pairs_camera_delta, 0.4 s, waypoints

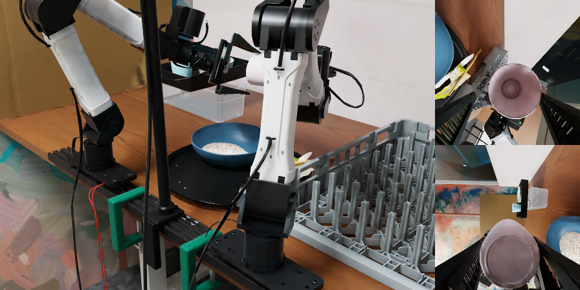R 134 -165 1189, -37 -38 85, 1 91 41, 66. L 79 -173 1209, 96 27 9, 28 -96 -5, 94. Camera 546, -1 -92 -40

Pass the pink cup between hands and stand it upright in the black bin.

R: position x=-2 y=+0 z=-1 rotation rx=+0.1 ry=-0.8 rz=-0.5 grip=-26 | L: position x=+19 y=-6 z=+1 rotation rx=-0.3 ry=-0.9 rz=-1.1
